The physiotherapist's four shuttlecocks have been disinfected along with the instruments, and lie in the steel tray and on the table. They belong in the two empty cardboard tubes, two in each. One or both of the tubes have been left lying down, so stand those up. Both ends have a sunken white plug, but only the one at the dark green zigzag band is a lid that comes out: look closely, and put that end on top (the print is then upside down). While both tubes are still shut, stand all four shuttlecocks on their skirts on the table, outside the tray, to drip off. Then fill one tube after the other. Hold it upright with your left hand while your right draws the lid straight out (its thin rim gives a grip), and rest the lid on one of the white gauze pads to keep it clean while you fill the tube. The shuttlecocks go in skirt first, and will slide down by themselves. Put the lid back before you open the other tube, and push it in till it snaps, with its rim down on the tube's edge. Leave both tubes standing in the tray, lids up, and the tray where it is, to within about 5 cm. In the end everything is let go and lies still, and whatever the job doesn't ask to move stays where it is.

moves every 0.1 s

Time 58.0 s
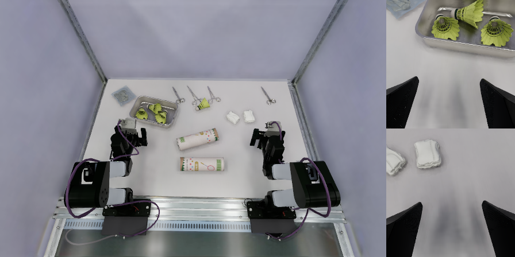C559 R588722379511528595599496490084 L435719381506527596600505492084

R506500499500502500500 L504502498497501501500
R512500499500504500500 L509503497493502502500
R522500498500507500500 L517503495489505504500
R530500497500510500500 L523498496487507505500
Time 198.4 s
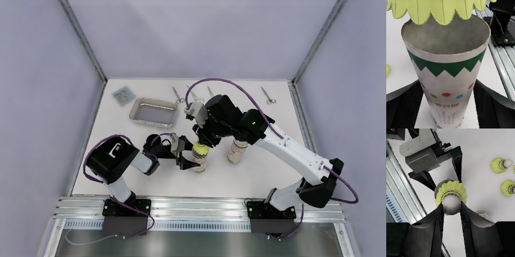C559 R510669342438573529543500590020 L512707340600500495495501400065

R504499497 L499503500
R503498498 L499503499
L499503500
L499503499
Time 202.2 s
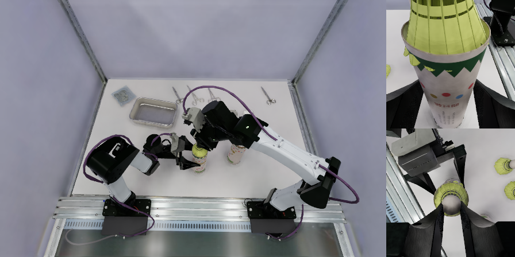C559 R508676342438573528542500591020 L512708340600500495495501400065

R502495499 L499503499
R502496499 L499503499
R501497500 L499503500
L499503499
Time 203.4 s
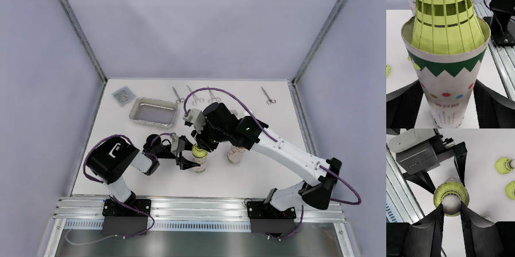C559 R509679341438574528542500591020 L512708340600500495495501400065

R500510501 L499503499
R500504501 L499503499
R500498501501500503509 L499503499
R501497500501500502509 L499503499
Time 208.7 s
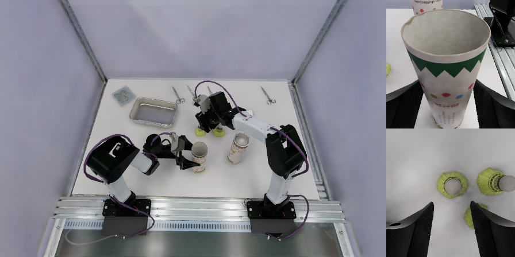C559 R515716388447573543563500578051 L512708341600500496496500400065

R499497500 L500502498
R500497500 L500502498
R500497500 L500502498
R500497500 L500502498
R497501504 L500502498
R494506508501500501500 L500502498
R492511511 L500502498
R489518513 L500502498
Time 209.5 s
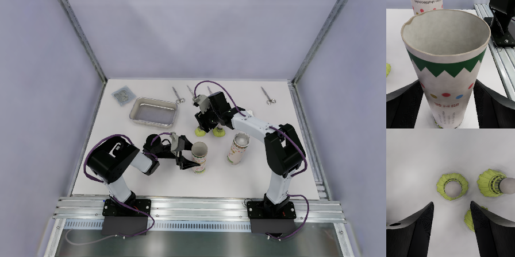C559 R515717389447573543563500578051 L512708341600500496496500400065

R488518514 L500501498
R487514514503501502500 L500502498
R487511513503500502500 L500502498
R487510512503500502500 L500502498
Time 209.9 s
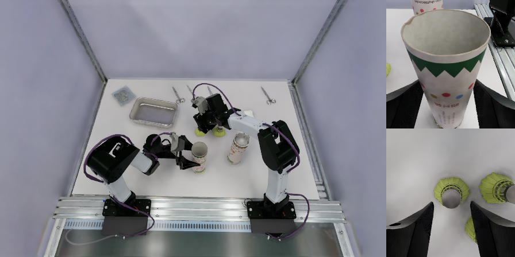C559 R513723391447574542563501577051 L512708341600500496496500400065

R490507510 L500502498
R492504508 L500502498
R494500506 L500502498
R494498506503500501500 L500501498
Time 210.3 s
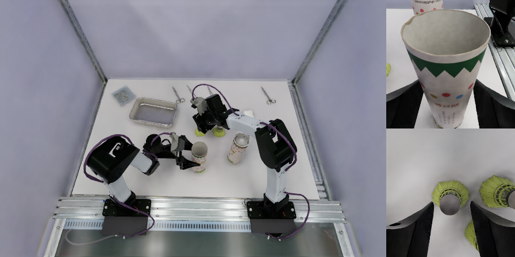C559 R513725392448574542564501577051 L512708341600500496496500400065

R494498505503500501469 L500502498
R494498505503500501469 L500502498
R495499504502500501478 L500502498
R496500503 L500502498
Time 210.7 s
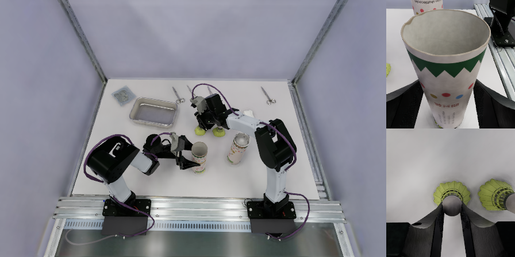C559 R512725393447573543564501577020 L512708341600500496496500400065

R498501501 L500502498
L500502498
L500502498
R501494498 L500502498
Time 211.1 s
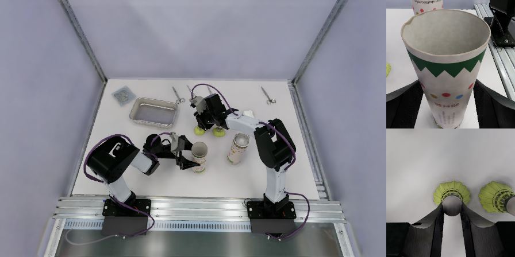C559 R511725394446572543563501577020 L512708341600500496496500400065

R502488497499500498500 L500502498
R504476493 L500502498
R507465487498498498500 L500502498
R515464474496496498500 L500502498
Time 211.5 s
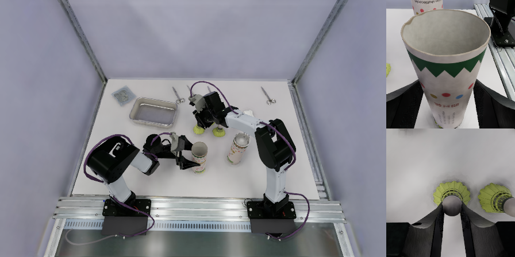C559 R510721393447573543563501578020 L512708341600500496496500400065

R521461463495494498500 L500502498
R523461458496493498500 L500502498
R525466453494492498500 L500502498
R528477449490491496500 L500502498
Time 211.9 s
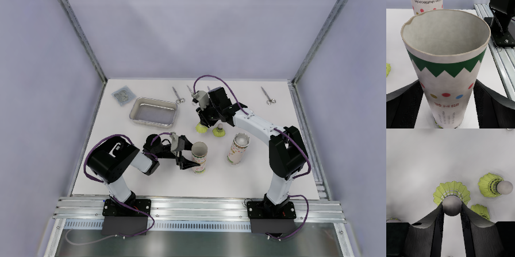C559 R513708388444572542561501579020 L512708341600500496496500400065

R531487445487490494500 L500502498
R530478442486491493500 L500502498
R528464441487491494500 L500502498
R517445448490492495500 L500501498
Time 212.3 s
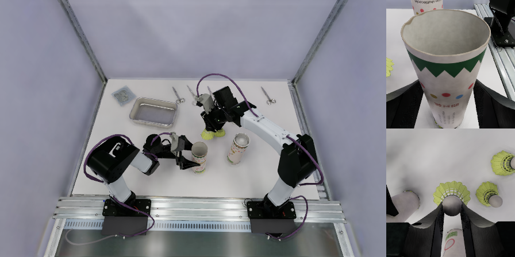C559 R519700374446578531556506583020 L512708341600500496496500400065

R507428459495493497500 L500502498
R494424467500494499500 L500502498
R489430468503496499500 L500502498
R491448456503498499500 L500502498
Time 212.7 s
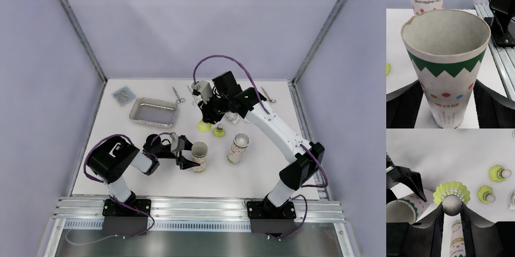C559 R513673369440573533550502587020 L512708341600500496496500400065

R494463447504501500500 L500502498
R501485443501500498500 L500502498
R508492448500500499500 L500502498
R513500459499500498500 L500502498
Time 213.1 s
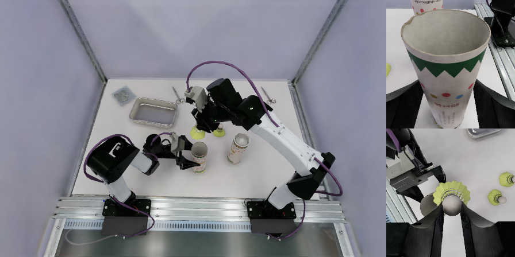C559 R508664353435569533545500589020 L512708341600500496496500400065

R513508470498501497500 L500501498
R510511476498500496500 L500502498
R509511483498501496500 L500501498
R510510486499501497500 L500502498
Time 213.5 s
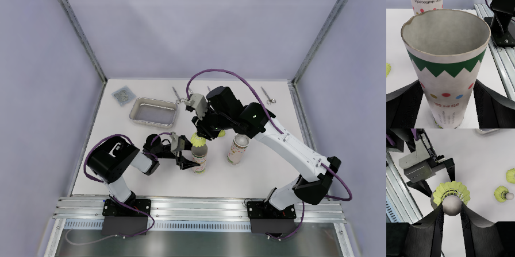C559 R508665347436570531544500590020 L512708341600500496496500400065

R512511488499501497500 L500502498
R512512488499500497500 L500502498
R510510490 L500502498
R509510490499499498500 L500502498
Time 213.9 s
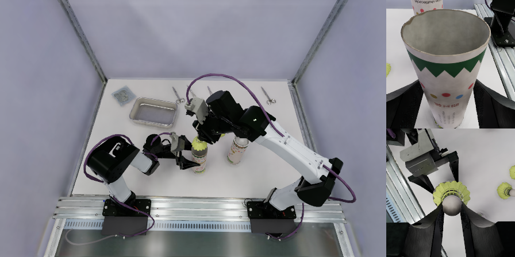C559 R509667344437571530543500590020 L512708341600500496496500400065

R508510490 L500502498
R508509492 L500502498
R508506494 L500501498
R508504496 L500502498
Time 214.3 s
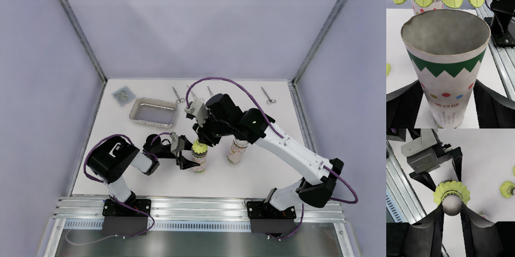C559 R509669342437572529542500591020 L512708341600500496496500400065

R507503497 L500502498
R507503497 L500502498
R508504497 L500501498
R507503497 L500502498
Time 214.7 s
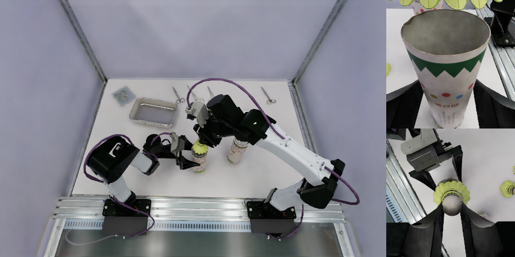C559 R510669342437572529542501591020 L512708341600500496496500400065

R505501498 L500502498
R502501500 L500502498
R501502500 L500502498
R500503500 L500501498
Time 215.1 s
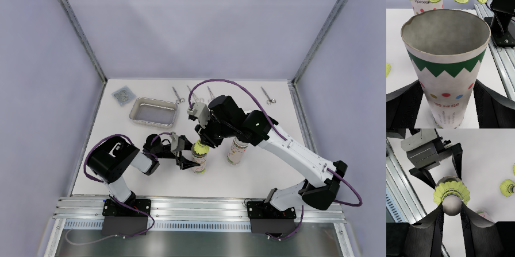C559 R511669341437572530543500590020 L512708341600500496496500400065

R500502500 L500502498
L500502498
L500502498
R497503501 L500502498
R495504502501499500500 L500502498
R493506502 L500502498
R492508503 L500502498
R493505503 L500502498
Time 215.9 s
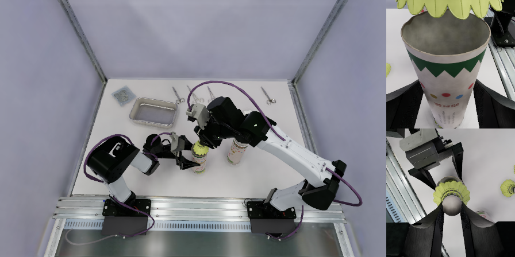C559 R511671341437572529542500591020 L512708341600500496496500400065

R493506502 L500502498
R494508502500499500500 L500502498
R495510501 L500502498
R496507501 L500502498
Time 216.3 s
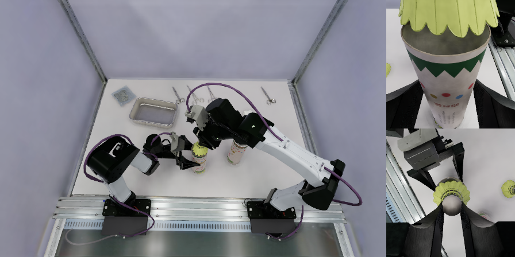C559 R510673341438572529542500591020 L512708341600500496496500400065

R496503502 L500502498
R496500502 L500501498
R496500502 L500501498
R497500502 L500502498
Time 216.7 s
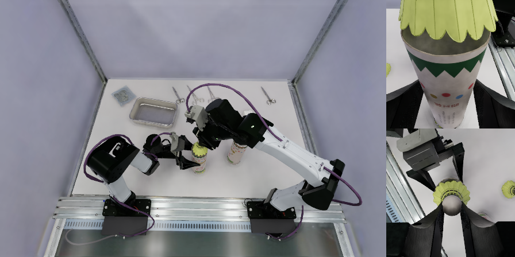C559 R510673342437572529542500591020 L512708341600500496496500400065

R497501501 L500502498
R497501501 L500502498
R498501501 L500502498
R499502500 L500501498
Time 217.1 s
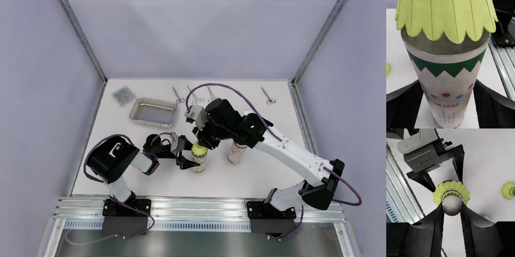C559 R509673342437572530542500591020 L512708341600500496496500400065

L500502498
L500502498
L500502498
L500502498
R499501501 L500501498
R499502501 L500501498
R498503501 L500502498
R498504501 L500501498
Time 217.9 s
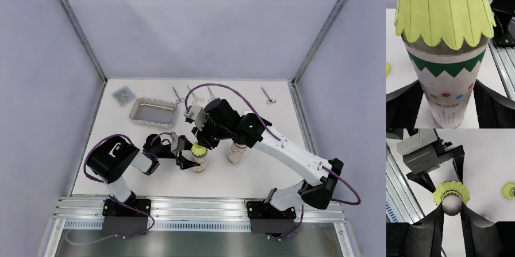C559 R509674342437572529542500591020 L512708341600500496496500400065

R500506500 L500502498
R501509499 L500502498
R502510499 L500501498
R502505499 L500501498
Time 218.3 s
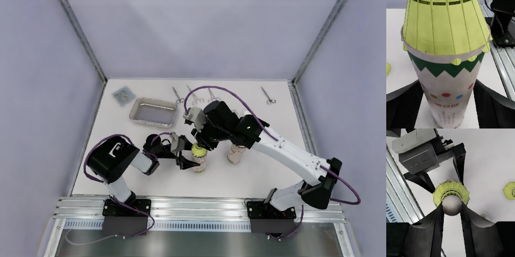C559 R509677342438573529542500591020 L512708341600500496496500400065

R502500499 L500502498
R502496499 L500502498
R502496499 L500501498
R502496499 L500502498
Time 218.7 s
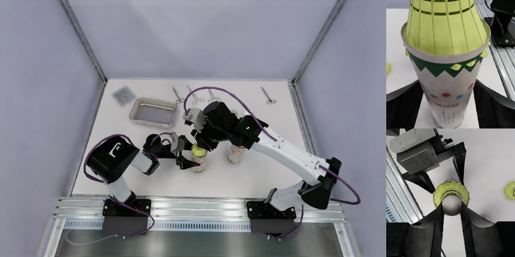C559 R508677342438573529542500591020 L512708341600500496496500400065

R502496499 L500501498
R502495499 L500502498
R502496499 L500502498
R501497499 L500502498
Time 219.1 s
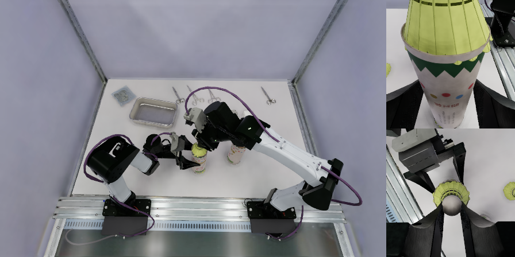C559 R509677342437572529542500591020 L512708341600500496496500400065

L500501498
L500501498
L500502498
L500502498
L500502498
L500502498
L500502498
L500501498
L500502498
L500502498
R500506501 L500502498
R499511501 L500501498
R499516500 L500502498
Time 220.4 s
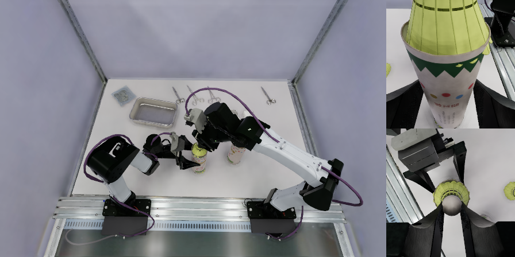C559 R509677342437572529542500591020 L512708341600500496496500400065

R499517500 L500502498
R499509500 L500501498
R499502501 L500501498
R501496500501500502518 L500502498
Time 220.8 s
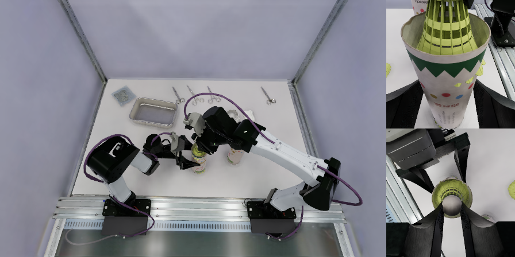C559 R509683341439574528542500591022 L512708341600500496496500400065

R502495499500500501518 L500502498
R505490496499499499531 L500501498
R508484493498498498519 L500501498
R505470502500499501513 L500502498
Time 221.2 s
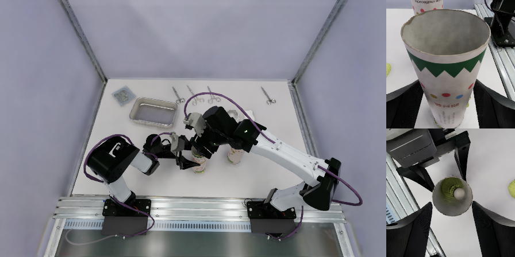C559 R510682341439575527542500591055 L512708341600500496496500400065

R500458513503501505500 L500502498
R505471526504504505500 L500502498
R513492535502506503500 L500502498
R517507533500507500500 L500502498
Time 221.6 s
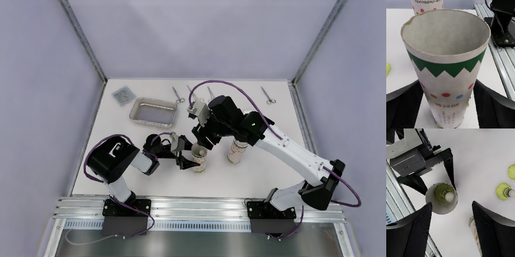C559 R510673346437570533545498589056 L512708341600500496496500400065

R518513534499507500500 L500501498
R516517534499506501500 L500502498
R518519538499508501500 L500501498
R514515532499506501500 L500501498
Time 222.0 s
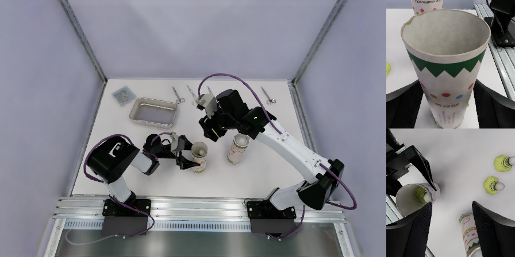C559 R518677358442571541556498583056 L512708341600500496496500400065

R513514532500506502508 L500501498
R513514533500506502508 L500502498
R518518538500508502506 L500502498
R515515532500507501500 L500502498
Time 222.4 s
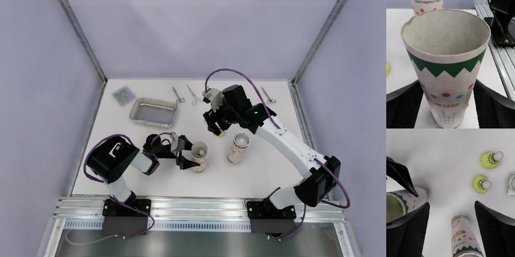C559 R524681368446571546564498577063 L512708341600500496496500400065

R514517532500507502500 L500502498
R515517532501507502500 L500502498
R519520538501509502500 L500501498
R516518533500507502500 L500502498
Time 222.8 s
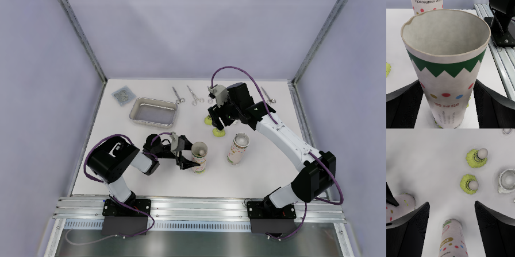C559 R529687377451570551571498571063 L512708341600500496496500400065

R515519533500507502508 L500502498
R515519533501508502508 L500502498
R519522536501509502506 L500501498
R517520531500508502500 L500501498
